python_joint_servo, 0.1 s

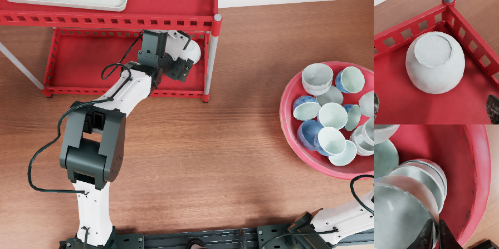R joints -54 108 90 -74 -5 -5, 222 -515 138, 5 7 -100, -73 -67 -8, 4. L joints -19 125 86 -6 11 14, 530 31 85, 59 -42 -69, -60 -80 -3, 89. Camera 33 38 899, 33 -2 -95, -6 -100 0
right.servo_j([-0.940, 1.888, 1.570, -1.286, -0.090, -0.095])
right.gripper.move(0.004)
left.servo_j([-0.336, 2.179, 1.510, -0.099, 0.197, 0.244])
left.gripper.move(0.089)

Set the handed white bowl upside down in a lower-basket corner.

right.servo_j([-0.931, 1.764, 1.467, -1.241, -0.176, -0.148])
right.gripper.move(0.000)
left.servo_j([-0.361, 2.056, 1.364, -0.091, 0.177, 0.215])
left.gripper.move(0.088)
